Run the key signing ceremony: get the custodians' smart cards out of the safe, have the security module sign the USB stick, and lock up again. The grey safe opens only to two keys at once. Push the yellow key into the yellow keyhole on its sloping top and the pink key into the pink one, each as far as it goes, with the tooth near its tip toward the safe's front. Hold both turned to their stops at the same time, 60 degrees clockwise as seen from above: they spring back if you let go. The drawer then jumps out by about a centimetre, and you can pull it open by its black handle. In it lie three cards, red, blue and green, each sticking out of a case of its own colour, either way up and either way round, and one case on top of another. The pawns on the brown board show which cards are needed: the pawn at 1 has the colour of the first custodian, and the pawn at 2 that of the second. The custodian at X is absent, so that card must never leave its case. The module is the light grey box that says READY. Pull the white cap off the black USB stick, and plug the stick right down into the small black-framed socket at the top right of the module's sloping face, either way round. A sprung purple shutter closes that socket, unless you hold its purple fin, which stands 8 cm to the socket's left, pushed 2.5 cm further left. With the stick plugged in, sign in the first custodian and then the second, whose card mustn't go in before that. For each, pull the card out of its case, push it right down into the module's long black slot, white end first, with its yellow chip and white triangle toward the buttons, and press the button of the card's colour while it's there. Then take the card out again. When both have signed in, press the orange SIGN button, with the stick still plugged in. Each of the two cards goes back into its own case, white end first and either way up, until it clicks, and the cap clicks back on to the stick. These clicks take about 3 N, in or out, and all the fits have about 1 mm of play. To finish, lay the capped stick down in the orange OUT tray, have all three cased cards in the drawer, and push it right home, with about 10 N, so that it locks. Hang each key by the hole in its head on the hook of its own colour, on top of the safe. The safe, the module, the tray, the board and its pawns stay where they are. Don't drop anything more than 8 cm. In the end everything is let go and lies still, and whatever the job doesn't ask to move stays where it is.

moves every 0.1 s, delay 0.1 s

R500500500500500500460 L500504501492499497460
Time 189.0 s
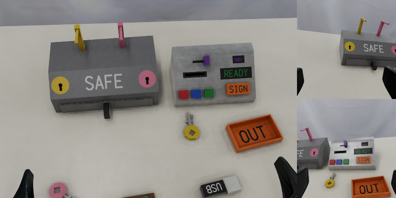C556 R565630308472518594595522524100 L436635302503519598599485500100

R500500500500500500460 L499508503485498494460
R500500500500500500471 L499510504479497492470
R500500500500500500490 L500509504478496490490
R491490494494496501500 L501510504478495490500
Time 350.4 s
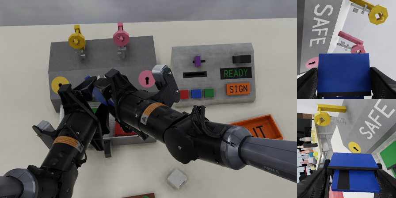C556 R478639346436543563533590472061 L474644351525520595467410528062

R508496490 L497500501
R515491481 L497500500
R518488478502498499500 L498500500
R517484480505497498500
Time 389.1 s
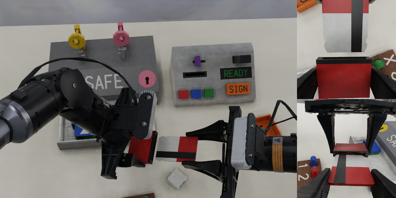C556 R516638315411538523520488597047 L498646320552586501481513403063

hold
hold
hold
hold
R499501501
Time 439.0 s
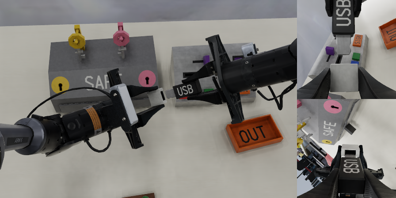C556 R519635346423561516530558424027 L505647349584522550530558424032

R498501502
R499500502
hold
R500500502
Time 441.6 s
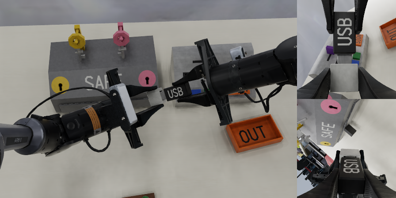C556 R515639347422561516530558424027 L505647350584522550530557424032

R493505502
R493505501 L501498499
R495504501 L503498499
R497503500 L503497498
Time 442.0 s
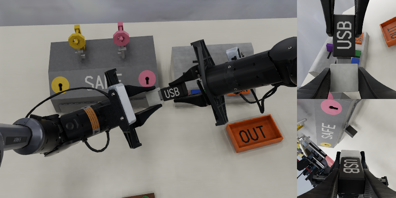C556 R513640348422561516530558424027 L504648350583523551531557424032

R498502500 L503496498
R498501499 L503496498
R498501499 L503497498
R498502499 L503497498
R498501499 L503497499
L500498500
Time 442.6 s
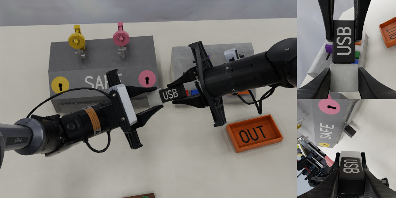C556 R513641348423561515531558424027 L505648350583523550530557424032

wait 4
R500499500499500500516
R500499500499500500516
R500499500499501500514
L499500502
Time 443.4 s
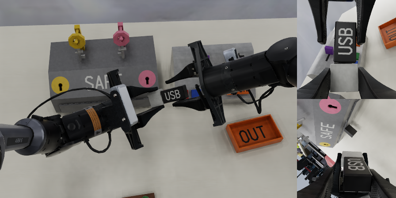C556 R512640348422561516530558424041 L505647349584522550530557424032

L498501502
L498501502
L498500502
R512492497 L498500502
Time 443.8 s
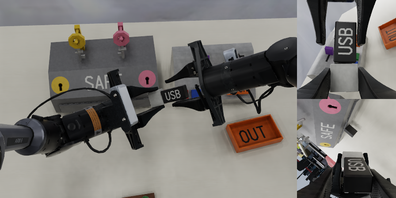C556 R512640348422561516530557424042 L505647349584522550530557424032

R523484494 L498500502
R530478495502501499500
R532476496503502499500
R532476501505505499500
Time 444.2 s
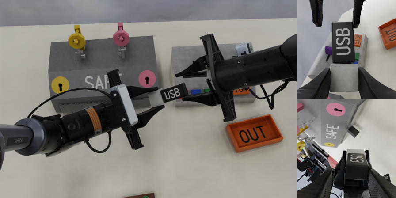C556 R518635349423561519528559424042 L505647349584522550530557424032

R533476506506507499500
R531478508506507499500
R531477511507508498500 L510504500499498505490
R532476513509509498500 L520508500498495510490
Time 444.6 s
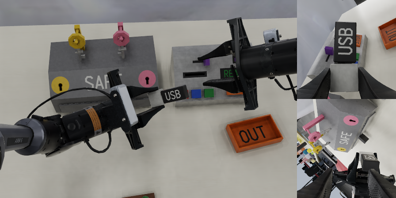C556 R528627352425559530522564427042 L505647349584523550530557424032

R531474515510510498500 L525511500498494514490
R532471517511511498500 L527512499496493515490
R533470519511511498500 L527513499495492515490
R532471518511511498500 L525512498495492514490
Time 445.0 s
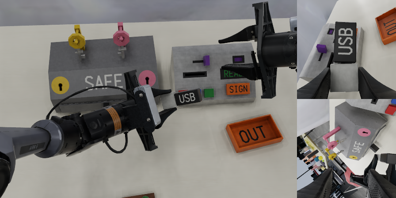C556 R537619357429556543514571431042 L513651349577536553525559423032

R533471518511511498500 L525512498494492514490
R534471518511511498500 L526513497492492514490
R533471518511511498500 L525513497491492513490
R523479512508507498500 L529518496488491514490
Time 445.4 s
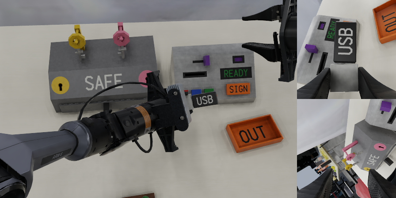C556 R547611363435551556507578437042 L522653349566550556523558422032

R512488506505504499500 L533524495484490516490
R505493502503501499500 L537526491480490516490
R503495501 L537527487478491515490
R503495501 L536527486476492512490
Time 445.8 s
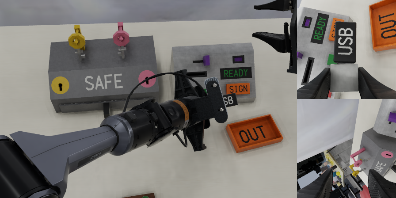C556 R550608366438550561505580440042 L534657350552567554524549416032

R503495501 L535526487475493511490
R503495501 L535526487474495509490
R502496500 L533524486475498507490
R501498500 L524520486481500505490
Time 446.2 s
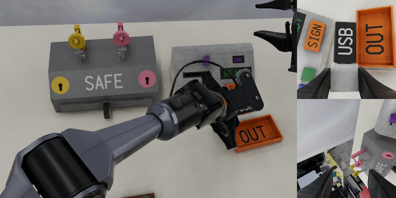C556 R551607366439549562505581441042 L546662349542582539529529409032

L520519486483502503490
L519517487484503502490
L518516488485503501490
L514515490487503501490
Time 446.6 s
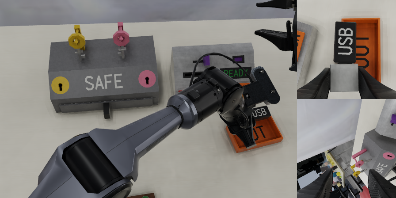C556 R551607366439549562505581442042 L554666347541588524529512405032

L508516491490503502490
L504516492493502502490
L501516493495502502490
L501516494496502501490
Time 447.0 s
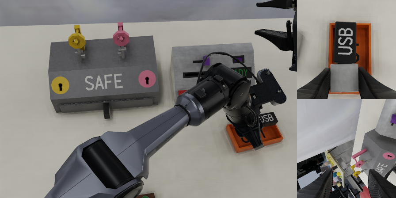C556 R551607366439549562505581442042 L558669345542589516527504404032

L502515494496502501490
L502514495496502501490
L501511496497502501490
L500508496497502501490
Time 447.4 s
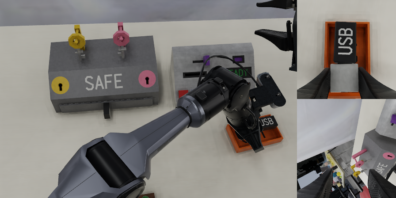C556 R551607366439549562505581442042 L559672344542590513527502404032

L499507496498501501490
L499506496
L499506496
L499506496
L499506496
L499506496
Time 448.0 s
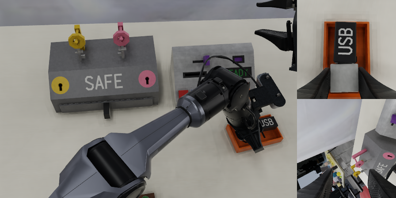C556 R551607366439549562505581442042 L559672344542590512526501404032

L499504497
L499502499
hold
hold
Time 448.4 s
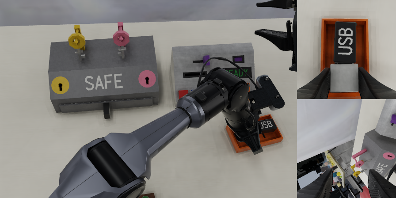C556 R551607366439549562505581442042 L559673344542590511526500403032

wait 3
L500506500
L500510500
L501512501500501500490
L502510502
L502509502
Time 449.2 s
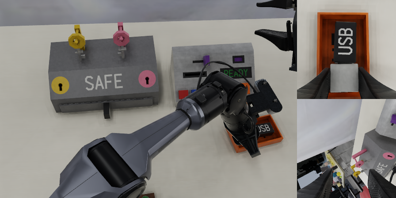C556 R551607366439549562505581442042 L558677343541591510525499403032

L503507502
L502507502
L502509502
L501507502
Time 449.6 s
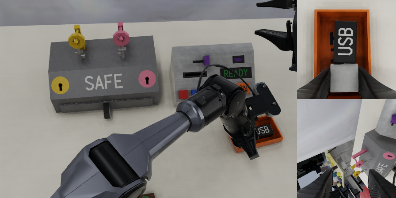C556 R551607366439549562505581442042 L558679343541591510525499403032

L501504502
L501504501
L500504501
L500504501
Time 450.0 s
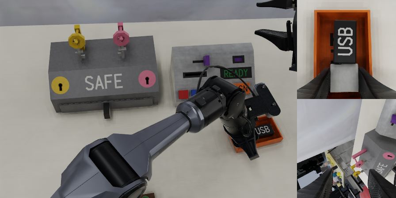C556 R551607366439549562505581442042 L559679343542590510525500403032

L500504501
L500504501
L499503500
L499503500
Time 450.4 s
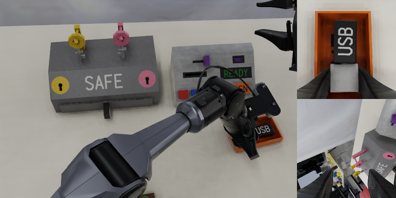C556 R551607366439549562505581442042 L559679343542590511525500403032

L499503500
L499503500
L499503500
L499502500
L499502500
L499502500
L499502500
L499502500
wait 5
L500501500499500500514
L500501500499500500509
L499501500499500501507
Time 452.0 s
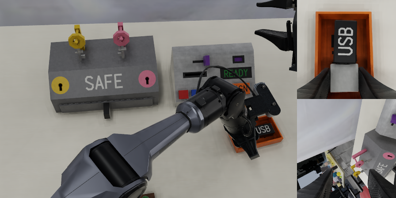C556 R551607366439549562505581442042 L559680344542590511525500403037

L500498498
L500498498
L500498498
L500488498
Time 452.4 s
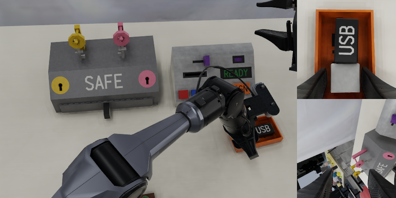C556 R551607366439549562505581442042 L559681344542590510525499403041

L499477499
L493471497
L489465495
L488466494503499497500
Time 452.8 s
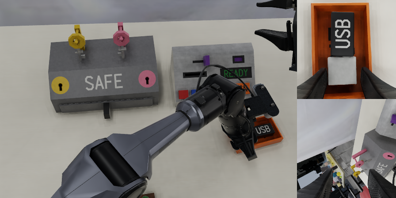C556 R551607366439549562505581442042 L556679341538592507524497403041

L489468496504499495500
L492473499504499494500
L494476500504499495500
L497477501504499495500
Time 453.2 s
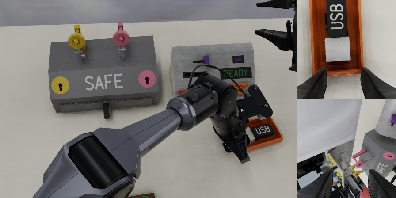C556 R551607366439549562505581442042 L550675338537593507525497403041

L498477501504499495500
L499478501504500494500
L499478501503500494500
L499478501503500495500
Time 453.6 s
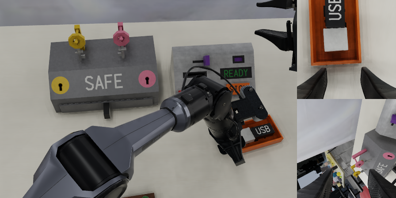C556 R551607366439549562505581442042 L548674337537592507524498403041

L502479503503499495500
L504480504504499495500
L506481505504499495500
L506481505504499495500
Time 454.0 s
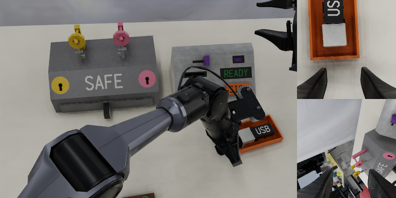C556 R551607366439549562505581442042 L546673336538592507524497403041

L506481504503499495500
L506481504503499495500
L505484504503499496500
L503490502502500497500
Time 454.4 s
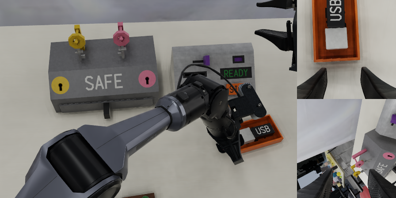C556 R551607366439549562505581442042 L547671337540591509525499403041

L502496501
hold
hold
hold
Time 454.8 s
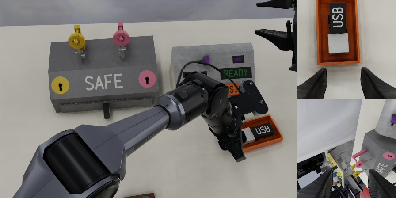C556 R551607366439549562505581442042 L548669337542590510525500403041

hold
hold
hold
hold
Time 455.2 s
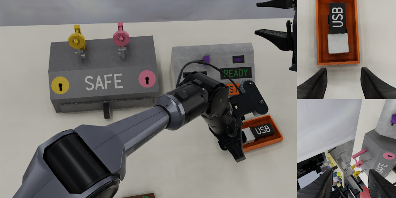C556 R551607366439549562505581442042 L548669337542590510525500403041

hold
hold
hold
hold
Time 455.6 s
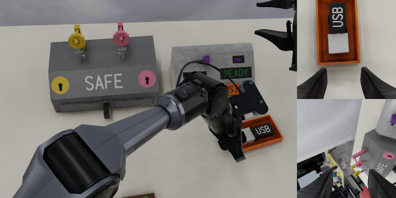C556 R551607366439549562505581442042 L548669337542590510525500403041

hold
hold
hold
hold
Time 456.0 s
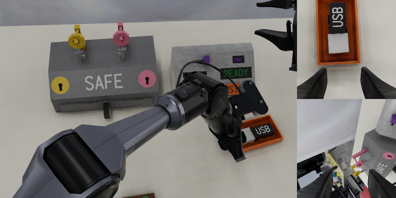C556 R551607366439549562505581442042 L548669337542590510525500403041

done
